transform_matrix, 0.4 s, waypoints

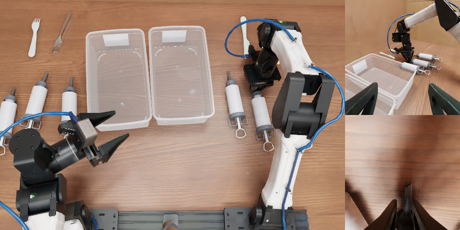R 409 -278 19, -24 -1 -97, 11 -99 -2, 20. L 209 131 259, 53 -85 -9, -85 -53 1, 60. Camera 22 35 892, 32 -4 -95, -1 -100 4
right matrix: 0.966 0.106 -0.237 0.409 0.107 -0.994 -0.006 -0.278 -0.237 -0.019 -0.971 0.019; gripper: 0.020
left matrix: 0.058 -0.848 0.526 0.209 -0.072 -0.529 -0.845 0.131 0.996 0.011 -0.091 0.259; gripper: 0.060

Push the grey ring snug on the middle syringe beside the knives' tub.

right matrix: 0.974 0.106 -0.200 0.400 0.107 -0.994 -0.006 -0.279 -0.200 -0.016 -0.980 0.037; gripper: 0.019
left matrix: 0.059 -0.849 0.525 0.209 -0.072 -0.528 -0.846 0.131 0.996 0.012 -0.092 0.259
